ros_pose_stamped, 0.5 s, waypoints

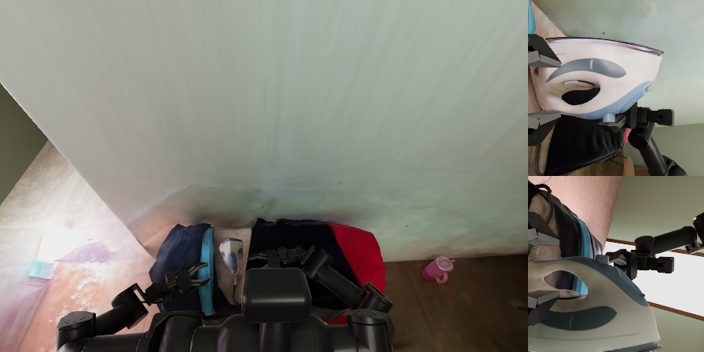R 328 72 114, -18 97 -18, 95 21 21, 51. L 301 256 120, 44 -88 -19, -89 -41 -18, 50. Camera -64 31 1183, 64 -1 -77, 0 -100 1
right_pose: {position: {x: 0.3282, y: 0.0721, z: 0.1138}, orientation: {x: -0.426, y: -0.639, z: -0.461, w: 0.445}}
right_gripper: {position: 0.0514}
left_pose: {position: {x: 0.3010, y: 0.2557, z: 0.1196}, orientation: {x: 0.617, y: -0.464, z: 0.570, w: 0.283}}
left_gripper: {position: 0.0504}

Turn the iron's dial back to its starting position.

right_pose: {position: {x: 0.3301, y: 0.0641, z: 0.1158}, orientation: {x: -0.428, y: -0.637, z: -0.460, w: 0.446}}
right_gripper: {position: 0.0524}
left_pose: {position: {x: 0.3007, y: 0.2558, z: 0.1193}, orientation: {x: 0.617, y: -0.466, z: 0.567, w: 0.283}}
left_gripper: {position: 0.0526}
